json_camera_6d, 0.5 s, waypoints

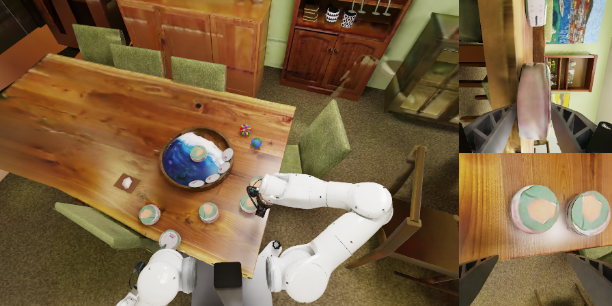R 154 244 1193, -4 39 92, 37 -85 37, 81. L -303 455 1199, 41 -75 52, -1 -58 -82, 35. Camera 1259, -2 -56 -83
{"right": {"position": [0.154, 0.244, 1.193], "rotation": [-0.927, -0.357, 0.116, 0.374, -0.849, 0.374], "gripper": 0.081}, "left": {"position": [-0.303, 0.455, 1.199], "rotation": [-0.912, -0.328, 0.246, -0.012, -0.578, -0.816], "gripper": 0.035}}

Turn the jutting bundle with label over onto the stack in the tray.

{"right": {"position": [0.154, 0.244, 1.193], "rotation": [-0.927, -0.357, 0.116, 0.374, -0.849, 0.374], "gripper": 0.081}, "left": {"position": [-0.297, 0.405, 1.184], "rotation": [-0.896, -0.438, 0.072, 0.177, -0.501, -0.847], "gripper": 0.000}}
